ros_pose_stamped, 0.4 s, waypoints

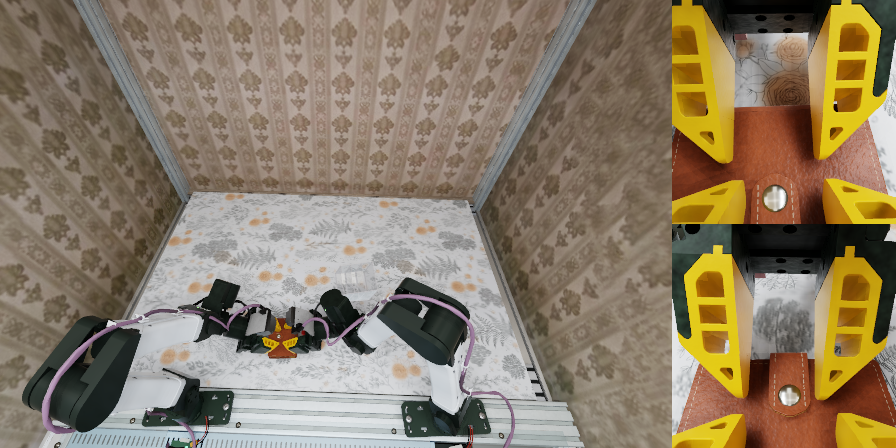R 173 89 32, -5 92 -39, 100 6 1, 39. L 167 123 33, 2 -82 -58, -100 -3 1, 34. Camera -116 -40 837, 65 1 -76, 3 -100 1
right_pose: {position: {x: 0.1731, y: 0.0894, z: 0.0317}, orientation: {x: -0.571, y: -0.608, z: -0.382, w: 0.398}}
right_gripper: {position: 0.0394}
left_pose: {position: {x: 0.1673, y: 0.1226, z: 0.0326}, orientation: {x: 0.639, y: -0.617, z: 0.327, w: 0.324}}
left_gripper: {position: 0.0339}

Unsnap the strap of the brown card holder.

right_pose: {position: {x: 0.1730, y: 0.0855, z: 0.0230}, orientation: {x: -0.580, y: -0.611, z: -0.367, w: 0.393}}
right_gripper: {position: 0.0403}
left_pose: {position: {x: 0.1727, y: 0.1242, z: 0.0297}, orientation: {x: 0.658, y: -0.617, z: 0.310, w: 0.302}}
left_gripper: {position: 0.0284}
